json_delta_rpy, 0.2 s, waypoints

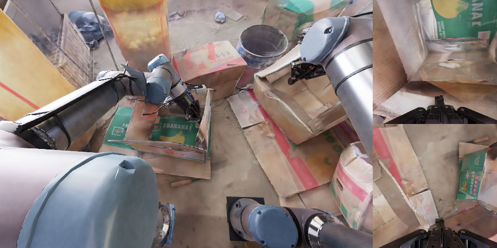R 472 -366 505, 14 14 -98, 3 99 15, 0. L 386 -47 322, -36 -55 -75, 93 -27 -25, 0. Camera 82 0 945, 42 3 -91, 3 -100 -1

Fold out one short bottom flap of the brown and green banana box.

{"right": {"position": {"x": 0.0, "y": 0.1, "z": 0.0}}, "left": {"position": {"x": -2.0, "y": -23.1, "z": 9.9}, "rotation": {"roll": 0.0, "pitch": -0.3, "yaw": 0.2}}}
